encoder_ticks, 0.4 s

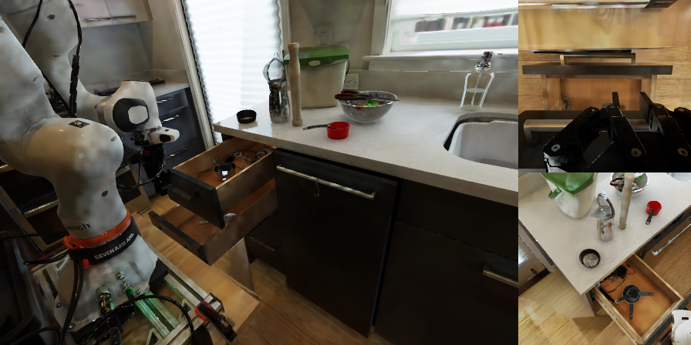R joints 19 -12 24 -171 20 153 24, 212 185 -76, -13 -2 -99, 0 100 -2, 27. Camera -64 -567 365, 61 61 -51, 65 -75 -13
2262,1910,2322,100,2270,3786,2321,27

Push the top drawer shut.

2194,2005,2312,185,2179,3810,2337,26
